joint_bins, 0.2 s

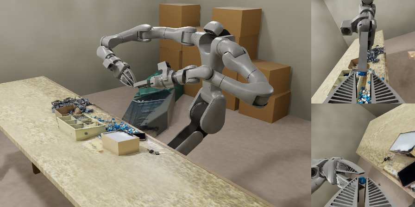R joints 11 -44 -103 -70 95 -59 69, 476 7 272, -27 89 -36, 50 -19 -84, 14. L joints 104 63 -18 -149 -44 33 -21, 459 36 268, 59 -74 -32, -80 -47 -37, 31. Camera 961 1686 797, -32 -88 -34, -94 34 0

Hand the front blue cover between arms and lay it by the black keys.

128 128 128 128 128 128 128 25 122 130 135 130 128 127 130 65
